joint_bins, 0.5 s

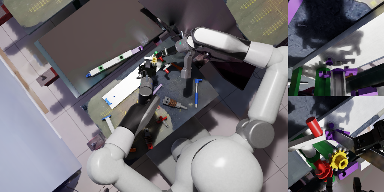R joints 107 59 -113 -90 -3 -33 42, 503 -190 124, 29 48 -83, 33 76 56, 29. L joints -109 9 126 -89 52 -9 -22, 512 -110 90, 51 -49 -71, 69 72 0, 24. Camera 329 67 1302, 6 -5 -100, -63 -77 0

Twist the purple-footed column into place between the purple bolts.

128 128 128 128 128 128 128 105 133 127 131 131 131 132 129 0
